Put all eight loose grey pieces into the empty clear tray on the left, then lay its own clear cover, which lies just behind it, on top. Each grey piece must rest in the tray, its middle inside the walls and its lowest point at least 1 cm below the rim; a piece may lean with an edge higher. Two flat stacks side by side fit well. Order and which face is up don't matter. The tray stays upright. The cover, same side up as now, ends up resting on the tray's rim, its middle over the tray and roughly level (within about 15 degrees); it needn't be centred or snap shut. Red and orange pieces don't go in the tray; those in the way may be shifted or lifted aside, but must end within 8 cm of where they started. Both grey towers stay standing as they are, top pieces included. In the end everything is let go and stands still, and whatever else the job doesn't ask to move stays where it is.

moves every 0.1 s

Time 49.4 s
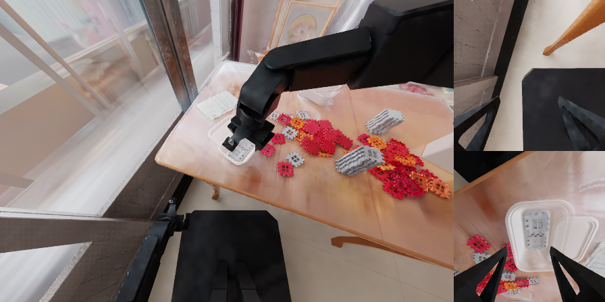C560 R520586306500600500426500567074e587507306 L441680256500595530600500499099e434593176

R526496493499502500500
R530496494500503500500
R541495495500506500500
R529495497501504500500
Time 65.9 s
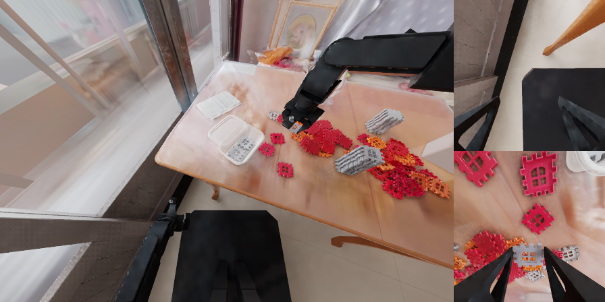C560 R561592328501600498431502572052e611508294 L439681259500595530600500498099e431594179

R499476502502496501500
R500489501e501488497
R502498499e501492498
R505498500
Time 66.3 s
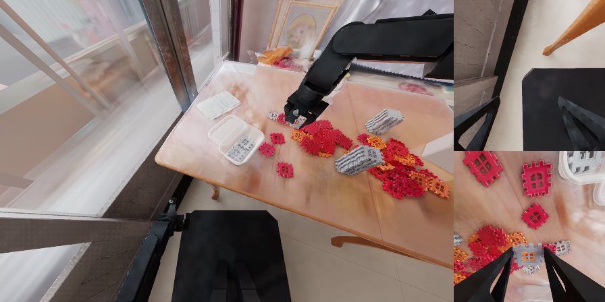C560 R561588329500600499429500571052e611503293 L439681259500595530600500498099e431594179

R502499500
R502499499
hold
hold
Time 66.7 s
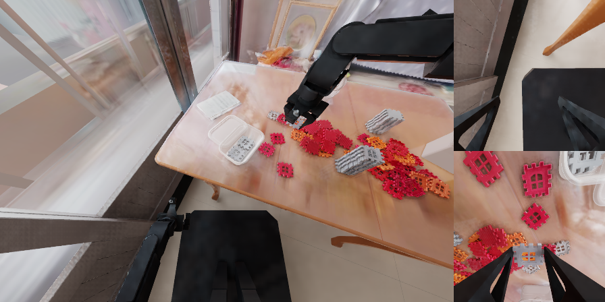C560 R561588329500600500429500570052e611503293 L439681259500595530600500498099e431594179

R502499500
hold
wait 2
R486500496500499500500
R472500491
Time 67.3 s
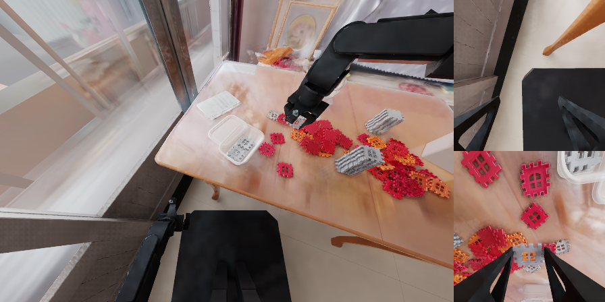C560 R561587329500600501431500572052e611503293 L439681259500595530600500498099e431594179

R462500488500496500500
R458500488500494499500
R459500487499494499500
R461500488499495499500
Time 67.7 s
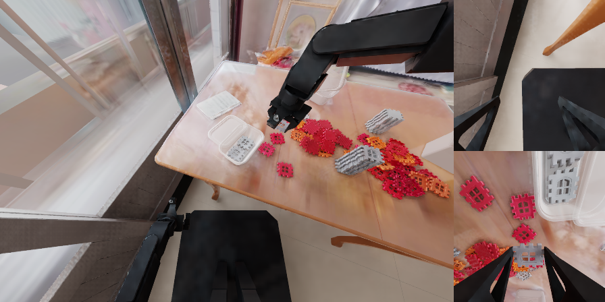C560 R545587324500600500428500570052e600500299 L439681259500595530600500498099e431594179

R460500487499495500500
R460500487500495500500
R461500486500495500500
R461500486499495499500
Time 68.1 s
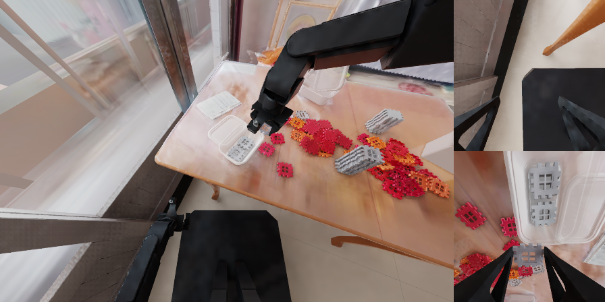C560 R531587320500600501426499567052e590498304 L439681259500595530600500498099e431594179

R460501486499495499500
R461502488500495500500e467504512
R476501492500497500500e482506507
R483510494499498501500
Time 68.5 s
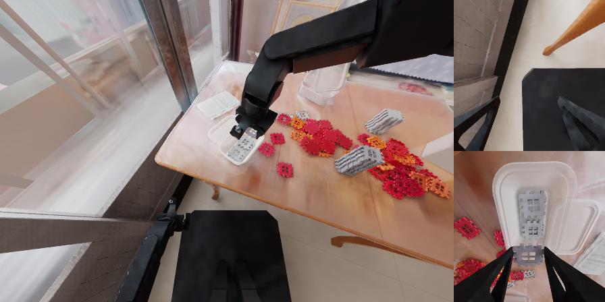C560 R521588317501600501423500564052e580499308 L439681259500595530600500498099e431594179

R484518494498498501500
R482521494499497501500
R486514498
R491510499
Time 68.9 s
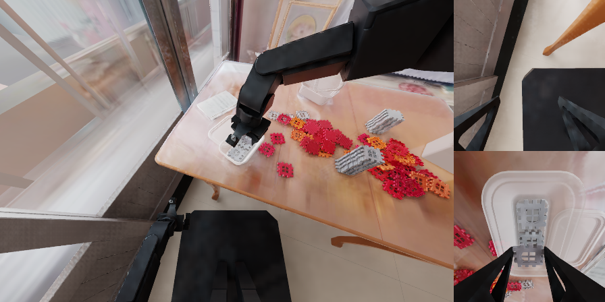C560 R518594316501600500422501562052e578503309 L439681259500595530600500498099e431594179

R492510501
R492511499
R492510499
R492509500
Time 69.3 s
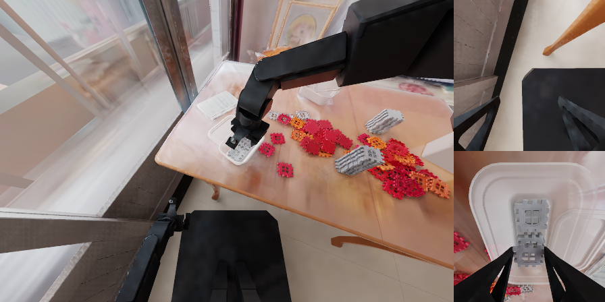C560 R518597316501600501422500562052e578506310 L439681259500595530600500498099e431594179

R493509500
R493510500
R493507499
R493504499
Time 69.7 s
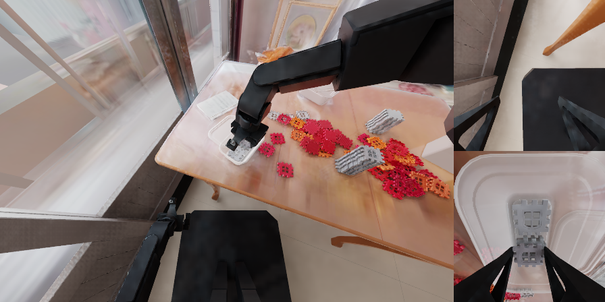C560 R518600316501600501422500562052e578509310 L439681259500595530600500498099e431594179

R493502500e497508502
R493502499e497508502
R492502499
R495500500
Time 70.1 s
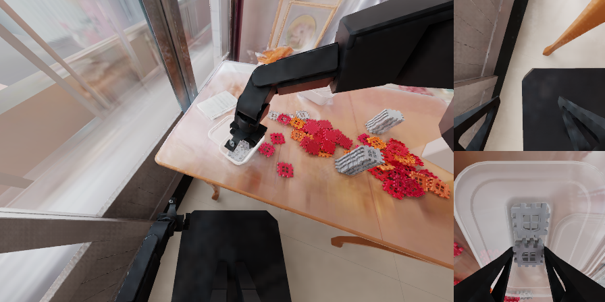C560 R517600316500600500422500562052e577510310 L439681259500595530600500498099e431594179

R496499501
R498500501
hold
hold
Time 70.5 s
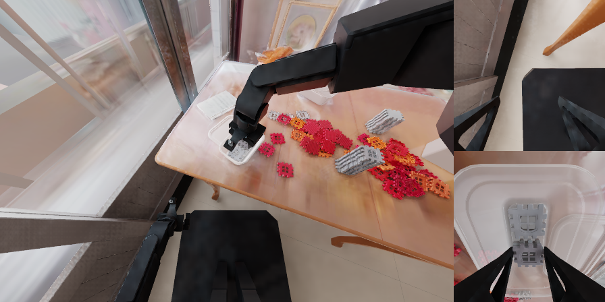C560 R516600316500600500422500562052e577510311 L439681259500595530600500498099e431594179

hold
hold
hold
R500499500499500500514
R500499500499500500510
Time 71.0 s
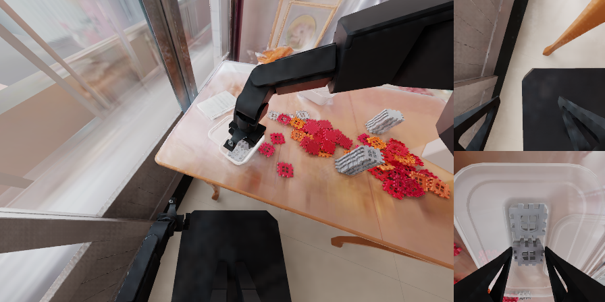C560 R516600316500600500421500562059e577510311 L439681259500595530600500498099e431594179

R500499500500500500506
R499499499
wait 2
R500489500
R500478501
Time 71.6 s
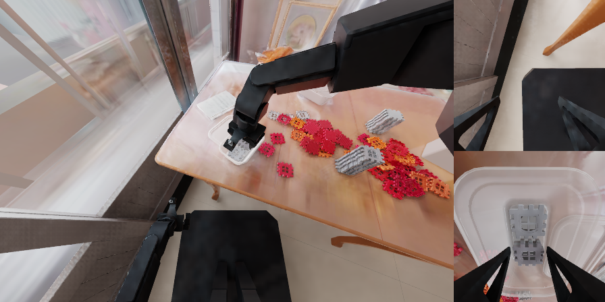C560 R516599316500600499422501562062e577509310 L439681259500595530600500498099e431594179

R499466503
R499461504
R509474512501507500513
R520488521501515500513
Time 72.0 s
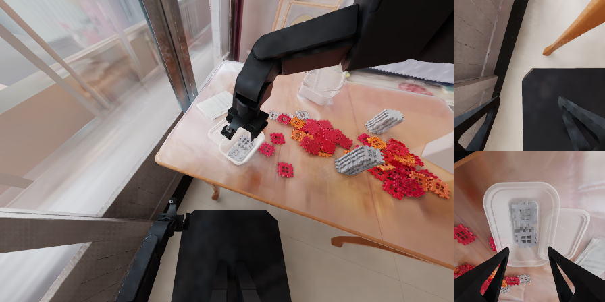C560 R515588318499600500424500565070e577500309 L439681259500595530600500498099e431594179

R529496528501520499508
R536497531500523498500
R533495532501522499500e524499492
R532496532501521499500e523503493
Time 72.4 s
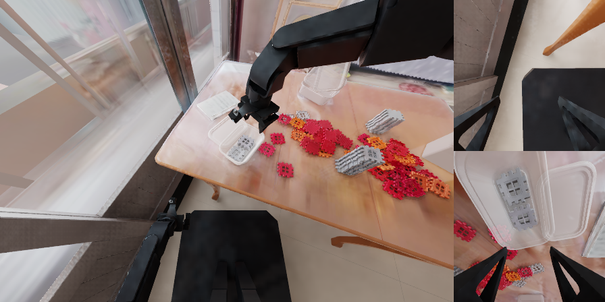C560 R526587328501600500445500583074e584499307 L439681259500595530600500498099e431594179

R530499530500522501500
R529501529500522500500
R530502527500521500500
R534504528500521499500
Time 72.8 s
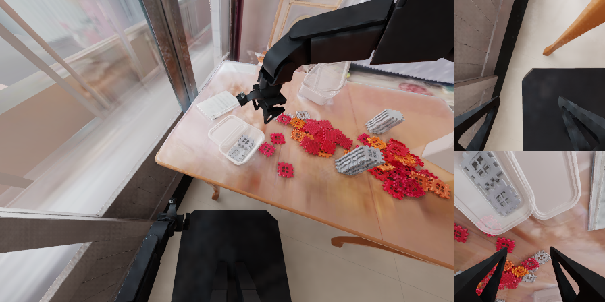C560 R532586337499600501466499594074e589500305 L439681259500595530600500498099e431594179

R535504527499522499500e517511495
R535505528500522498500e516513496
R530506527499522501500
R530502528500521501500
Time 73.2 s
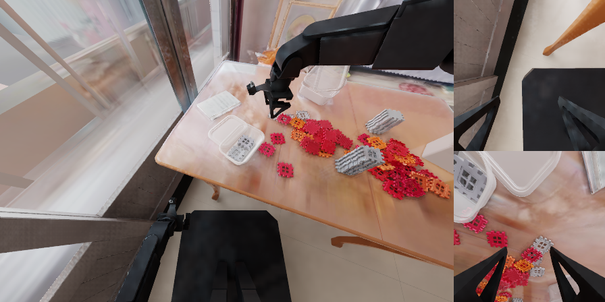C560 R544588348500600500496500600074e593504304 L439681259500595530600500498099e431594179

R530503528501522500500
R532508524500522500500
R526517516499521500500e509518499
R521522510499520499500e508520499
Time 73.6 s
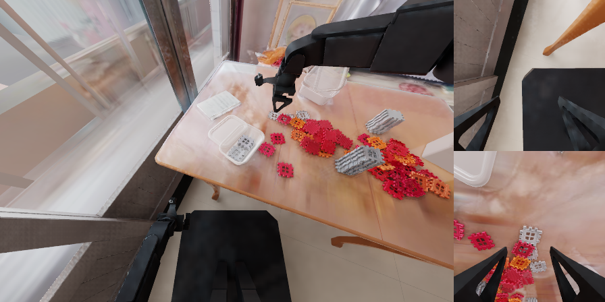C560 R552591357501600501524499597074e594507304 L439681259500595530600500498099e431594179

R512517503498513501500
R507511501499507501500
R505509502500506501500
R505511500500505500500
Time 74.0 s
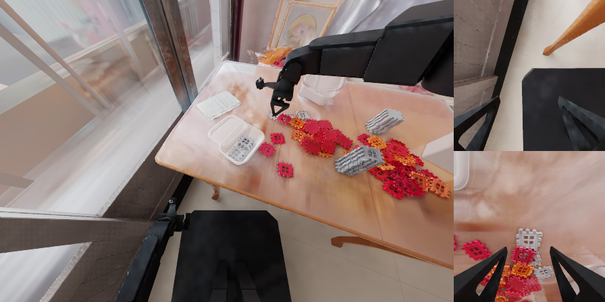C560 R553597357501600500534499594074e595511304 L439681259500595530600500498099e431594179

R505512499499504500500
R505509499499503500500
R506508501500504500500
R505509500500503500500
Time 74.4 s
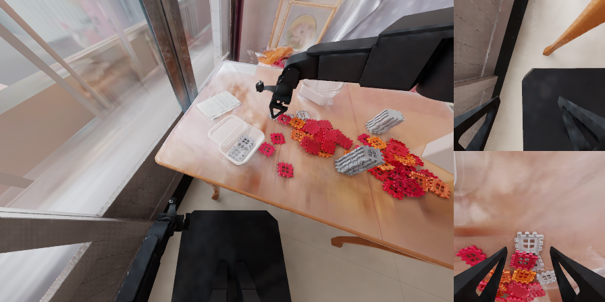C560 R554600357500600500537500593074e595513304 L439681259500595530600500498099e431594179

R505509499500503500500
R506507500
R506504500
R506502500
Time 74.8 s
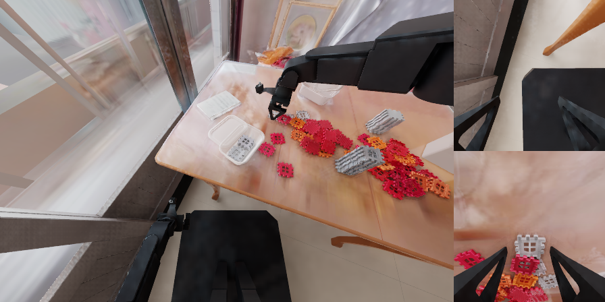C560 R553602357500600500539500592074e595515305 L439681259500595530600500498099e431594179

R506501500
R506501500
R506502500
R506502500
R504502500
R503500500
R503500501
R502500500
R502500501
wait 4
R501503499
